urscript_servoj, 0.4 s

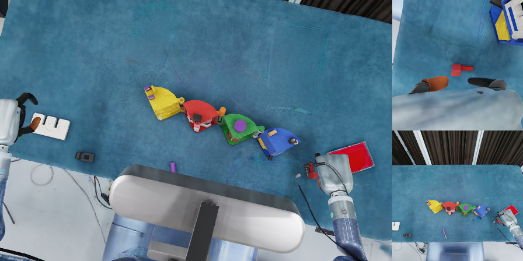R joints 21 -64 14 -105 -61 46 -44, 361 -333 86, 0 2 -100, 95 33 0, 30, tips 3 101 112, -8 127 135, -13 79 74, -29 85 66, -47 88 59. L joints -13 -58 7 -105 68 94 3, 332 440 226, 47 -38 -80, 88 23 40, 31, tips -2 100 115, 15 130 135, 23 76 92, 36 81 76, 55 87 71. Camera 216 -5 1103, 18 4 -98, 23 -97 0
servoj([0.3627, -1.1093, 0.2477, -1.8284, -1.0629, 0.8066, -0.7704]) # right
rq_move(179) # right
set_thumb([0.003, 0.101, 0.112]) # right
set_index([-0.008, 0.127, 0.135]) # right
set_middle([-0.013, 0.079, 0.074]) # right
set_ring([-0.029, 0.085, 0.066]) # right
set_little([-0.047, 0.088, 0.059]) # right
servoj([-0.2335, -1.0155, 0.1260, -1.8386, 1.1948, 1.6354, 0.0577]) # left
rq_move(180) # left
set_thumb([-0.002, 0.100, 0.115]) # left
set_index([0.015, 0.130, 0.135]) # left
set_middle([0.023, 0.076, 0.092]) # left
set_ring([0.036, 0.081, 0.076]) # left
set_little([0.055, 0.087, 0.071]) # left

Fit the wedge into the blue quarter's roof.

servoj([0.3477, -1.1519, 0.2391, -1.8028, -1.0593, 0.8428, -0.8033]) # right
rq_move(159) # right
rq_move(166) # left
set_thumb([-0.002, 0.101, 0.114]) # left
set_index([0.015, 0.129, 0.135]) # left
set_middle([0.023, 0.076, 0.091]) # left
